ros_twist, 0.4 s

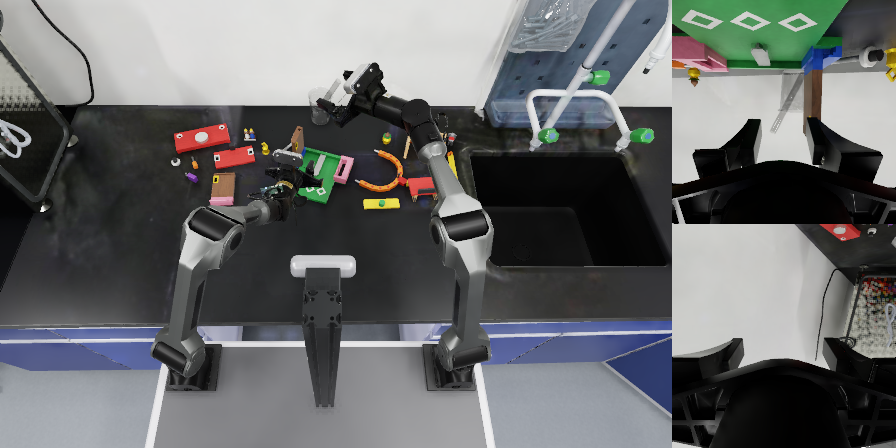R 547 -32 366, 62 75 -21, -78 60 -18, 81. L 542 61 100, 91 -26 -33, 28 96 -1, 43. Camera -199 -12 1038, 50 -2 -87, -1 -100 2

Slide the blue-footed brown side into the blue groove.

right_twist: {linear: {x: 0.000, y: 0.000, z: 0.000}, angular: {x: 0.00, y: 0.00, z: 0.00}}
right_gripper: {position: 0.082}
left_twist: {linear: {x: 0.021, y: -0.034, z: -0.045}, angular: {x: 0.01, y: 0.07, z: -0.04}}
left_gripper: {position: 0.044}
